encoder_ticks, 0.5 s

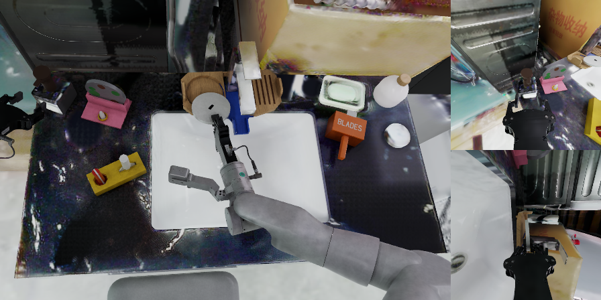R joints 42 45 -85 -104 -17 49 -17, 530 -110 203, 96 19 -23, 22 4 97, 9. L joints -34 70 49 -95 -69 18 -6, 553 301 255, 78 -37 -50, -43 -90 -1, 50. Camera 161 -5 1012, 34 -14 -93, -7 -99 13
2528,2557,1082,869,1858,2602,1851,9,1666,2845,2604,963,1268,2251,1979,50

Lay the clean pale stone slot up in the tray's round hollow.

2526,2536,1084,908,1861,2581,1843,0,1666,2845,2604,963,1268,2251,1979,50
